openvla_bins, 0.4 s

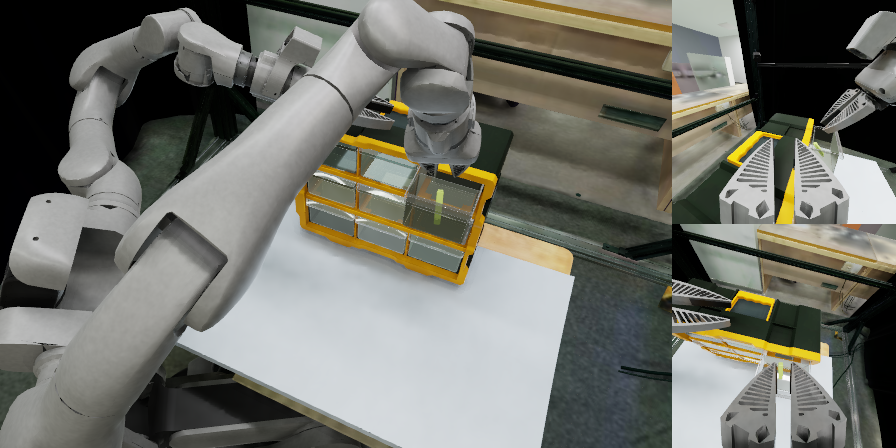R 179 -91 830, 23 22 95, 96 8 -25, 24. L 87 -195 904, 94 26 20, -6 74 -67, 36. Camera 897, 0 -67 -74

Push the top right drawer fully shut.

130 133 126 130 120 116 55 128 128 128 128 128 128 80
